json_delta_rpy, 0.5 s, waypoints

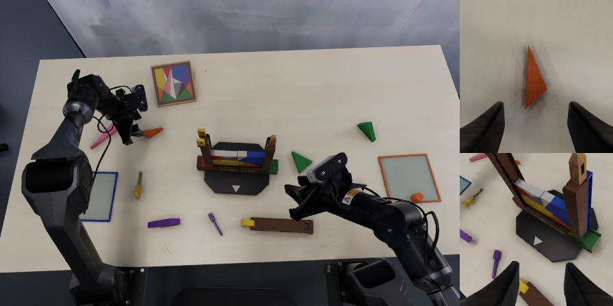R 194 -137 239, 47 55 -69, 54 -80 -28, 33. L 435 269 77, 8 -26 -96, -98 -21 -2, 48. Camera 7 6 907, 37 0 -93, -3 -100 -1

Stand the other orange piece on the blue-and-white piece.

{"right": {"position": {"x": -14.4, "y": -19.9, "z": -15.9}, "rotation": {"roll": 5.6, "pitch": 0.6, "yaw": -9.5}, "grip": 0.34}, "left": {"position": {"x": -0.4, "y": 8.3, "z": -8.2}, "rotation": {"roll": 0.2, "pitch": 1.4, "yaw": -2.4}, "grip": 0.47}}
